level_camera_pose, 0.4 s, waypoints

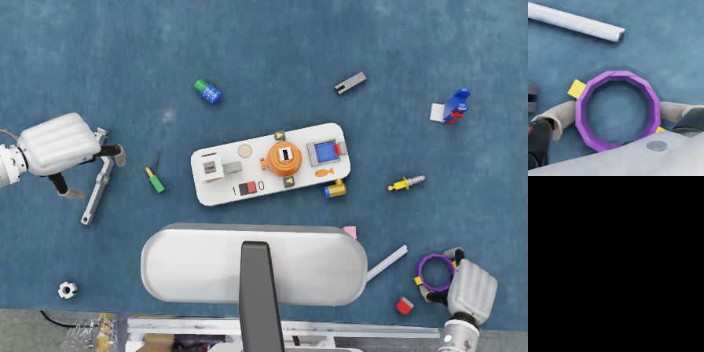R 340 1106 -24, -39 86 31, 62 0 79, 71, tips -4 79 140, -14 140 153, -14 79 81, -30 80 71, -46 83 61. L -273 899 136, 38 81 -44, 75 0 66, 70, tips 3 76 138, 18 140 150, 18 80 82, 34 81 71, 54 79 71. Camera 1120, 0 99 15, 100 0 0
R585776244461586531562500579071t500500500i500500500m500500500r500500500l500500500 L432725284538581456575500566070t500500500i500500500m500500500r500500500l500500500

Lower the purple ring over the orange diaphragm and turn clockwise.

R585776244459586530561501579026 L432725284538581456575500566077t500501499i500499500
